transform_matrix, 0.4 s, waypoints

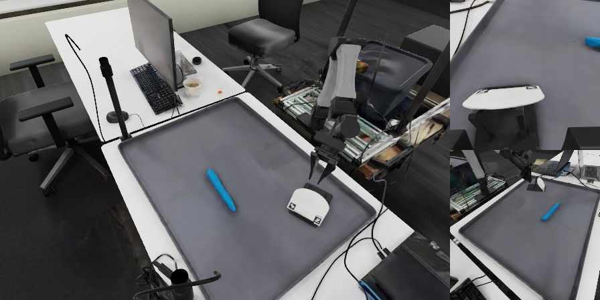R 289 247 75, 75 27 -60, 32 -95 -3, 30. Camera 861 540 799, -38 -57 -73, -84 54 2
matrix: 0.576 0.316 0.754 0.289 0.166 -0.948 0.271 0.247 0.800 -0.031 -0.599 0.075; gripper: 0.030

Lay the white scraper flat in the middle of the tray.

matrix: 0.677 0.052 0.734 0.283 -0.176 -0.957 0.231 0.239 0.714 -0.285 -0.639 0.095
